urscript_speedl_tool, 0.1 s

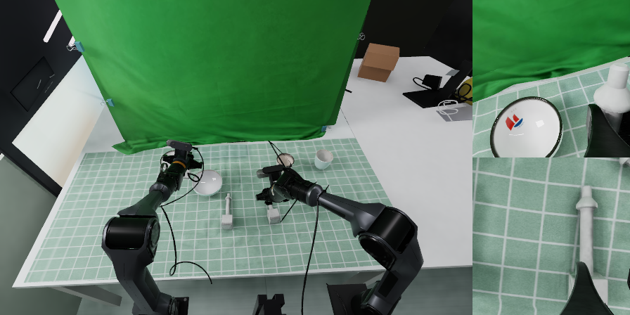R 119 758 429, -6 94 32, 98 -1 20, 35. L -208 698 594, 4 47 88, 97 17 -14, 16. Camera 855, -2 77 63, 100 2 0

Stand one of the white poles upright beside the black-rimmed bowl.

speedl(in_tool([0.000, 0.000, 0.000, 0.00, 0.00, 0.00]), a=5) # right
rq_move(169) # right
speedl(in_tool([0.022, 0.018, 0.112, 0.01, 0.61, -0.27]), a=5) # left
rq_move(230) # left
